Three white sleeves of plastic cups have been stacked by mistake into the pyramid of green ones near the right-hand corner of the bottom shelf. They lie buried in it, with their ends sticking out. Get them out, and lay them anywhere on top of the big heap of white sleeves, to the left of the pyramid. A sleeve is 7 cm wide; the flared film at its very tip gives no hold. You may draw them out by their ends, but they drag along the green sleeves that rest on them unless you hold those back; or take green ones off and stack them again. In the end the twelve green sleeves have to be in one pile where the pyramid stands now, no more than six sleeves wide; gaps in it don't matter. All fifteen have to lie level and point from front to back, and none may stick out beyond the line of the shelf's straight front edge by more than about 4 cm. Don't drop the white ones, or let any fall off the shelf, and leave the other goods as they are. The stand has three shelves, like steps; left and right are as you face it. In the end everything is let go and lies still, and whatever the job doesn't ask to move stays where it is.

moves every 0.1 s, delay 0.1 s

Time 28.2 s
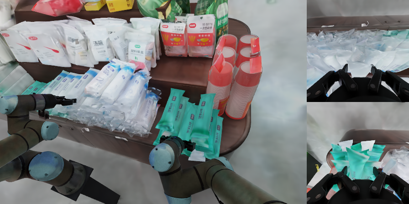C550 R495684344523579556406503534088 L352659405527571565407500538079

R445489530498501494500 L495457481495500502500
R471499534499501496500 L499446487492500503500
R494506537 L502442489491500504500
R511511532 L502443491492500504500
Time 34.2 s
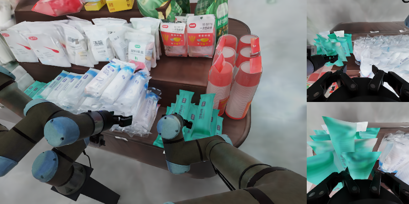C550 R501681366513580559407489535072 L446647351527570566407500538087

L540563471514500495500
L538566471514500495500
L537566471513500495500
L537566471513500496500
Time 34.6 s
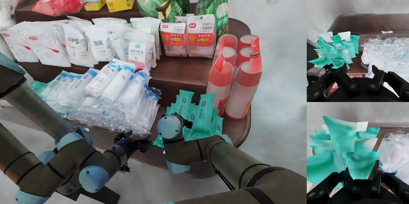C550 R502681366513580559407489535072 L461671340531556577407500537087

L537565471513501496500
L541564474512501496500
L544563476511500495500
L542555483509500496500
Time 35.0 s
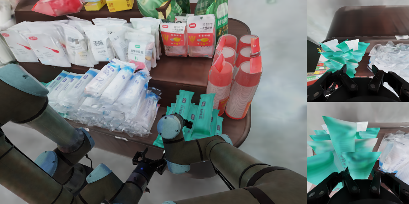C550 R502681366513580559407489535072 L476694330534541584407500538087

L537547487507500497500
L526532493504500499500
L519522495
L508509499
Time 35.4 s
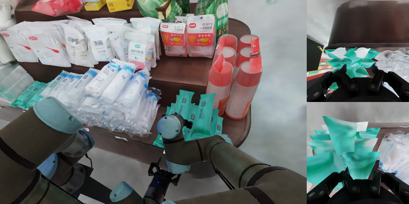C550 R502681366513580559407489535072 L486708326535535587407500537087

L504503499
hold
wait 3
L500494503
L500488506501499500500
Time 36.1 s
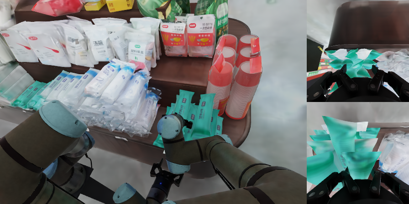C550 R502681366513580559407489535072 L487709326535535587407500538087

L500474514501498500500
L501466518501497500500
L504470524
L506483526500498500500
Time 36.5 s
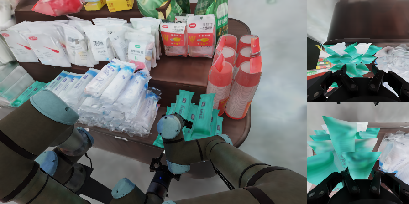C550 R502681366513580559407489535072 L488698332533534588406499535087

L507494526
L506497523
L506499520
L506500520
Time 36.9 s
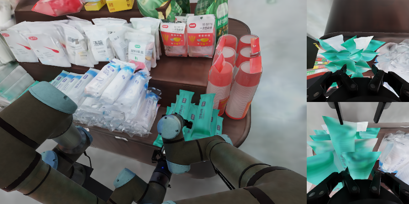C550 R502681366513580559407489535072 L491696340532534588406500534087

L506501519
L505501519
L503501516
L503501514
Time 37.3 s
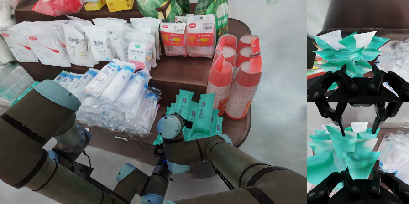C550 R502681366513580559407489535072 L493696347532534588406500534087

L501501508
L500501504
hold
hold
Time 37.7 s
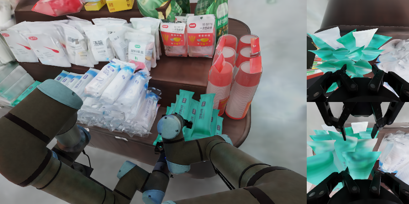C550 R502681366513580559407489535072 L494697348532534588406500534087

hold
R500499500500500500514 L499501495
R500499500500500500514 L498502489
R500499500500500500514 L498506473
R500498500500500500509 L498508462
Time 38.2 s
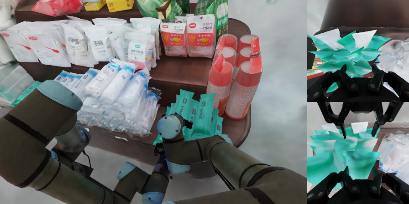C550 R502681366513580559407489535086 L493698345532534589406499534087

R500493499 L510521457
R500488499498500500500 L522532461501500499500
R500477497497500500500 L535543468
R500469496495500500500 L539544474502501499500
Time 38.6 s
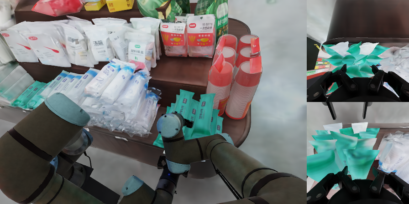C550 R502677365513581557407490535085 L499708330532533589406500534087

R506462497494499499500 L541545480
R513461499493499499500 L541545482
R534472505491499499500 L535536496501500500500
R550485510490499500500 L530527510
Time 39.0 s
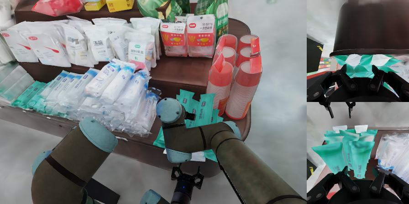C550 R506664365513586550407494535085 L514724324533532589406500535087

R562495514489499499500 L519514521
R561497514489499499500 L513508520
R549508512491499499500 L508503519
R537520510493499500500 L506502518
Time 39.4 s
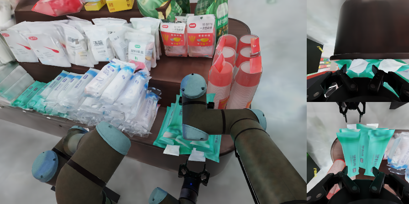C550 R529663369513592538406499534085 L519728331533531589406500535087

R518528507497500500500 L506502516
R509528505 L506502516
R501527502 L505502514
R501527502 L505501512
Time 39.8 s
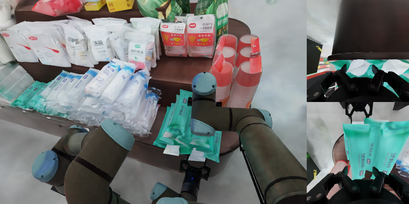C550 R533673371513593535406500534085 L522728337533531589406499535087

R501524502 L503500507
R501521502 L501500503
R501511500
R500505499
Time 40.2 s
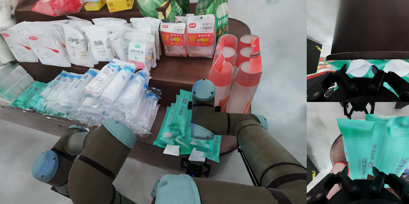C550 R534680372513593535406500534085 L522728339533531589406499535087

hold
hold
R500501500500500500460 L501500500500500499460
R500500500500500500460 L501500500500500499460
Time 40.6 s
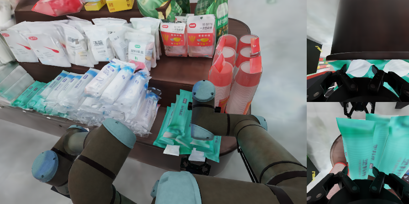C550 R534680372513593535406500534085 L522728339533531589406500535086

R500500500500500500460 L500500500500500500460
R500501499499500500460 L500501500500500501460
R500500500499500500460 L500501500500500500460
R500500500500500500460 L500501500500500500460
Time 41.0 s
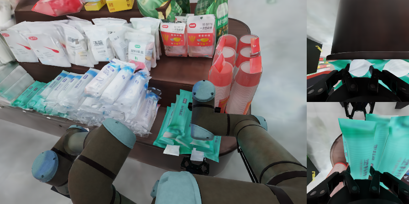C550 R534680372513593535406500534067 L522728338533531589406500535067

R500500500500500500460 L500501500500500500460
hold
R496496499
R492492499
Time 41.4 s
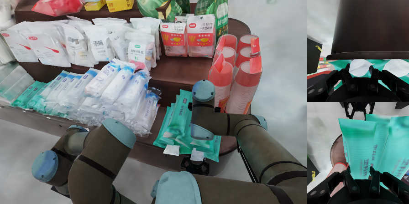C550 R534680372513593535406500534067 L522728338533531589406500535067

R484493500
R481496502
R484503501
R491507500
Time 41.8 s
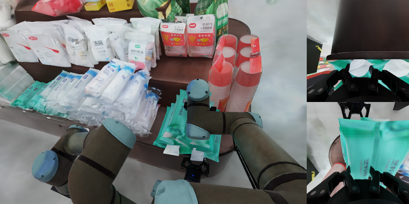C550 R527679372513593535406500534067 L522728338533531589406500535067

R497506500
R498504499
R499502499
R499502499
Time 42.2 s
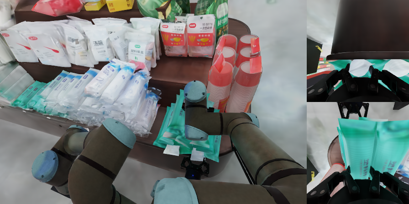C550 R527680372513593535406500534067 L522728338533531589406500535067

R499502499
R499502499
R499502499
hold
R499501499500499500514
R499501499500499500510
R499500499500499500510
R500500499500500500505
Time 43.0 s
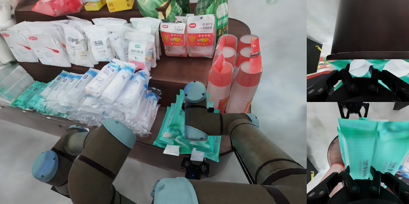C550 R527680372513593535406500534078 L522728338533531589406500535067

R500492499
R499484498
R498466493
R497455488
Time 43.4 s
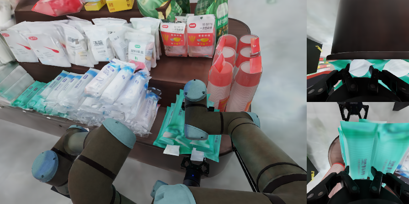C550 R526676371513593535406500534077 L522728338533531589406500535067

R492462463
R487478441
R484493423
R484496421
